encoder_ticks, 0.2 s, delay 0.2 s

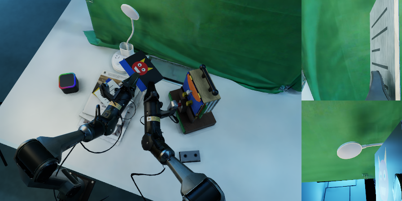R joints 57 123 -86 50 -48 57, 432 130 233, 92 38 2, -2 12 -99, 4. L joints -23 87 -40 -17 -45 -69, 432 194 248, 99 -14 -3, 1 -12 99, 35. Camera 31 -19 1020, 39 15 -91, 35 -94 0
2696,3444,1075,2612,1506,2697,4,1786,3035,1597,1858,1532,1268,35

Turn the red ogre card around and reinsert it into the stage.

2696,3444,1075,2612,1506,2697,0,1788,3046,1591,1867,1536,1265,0
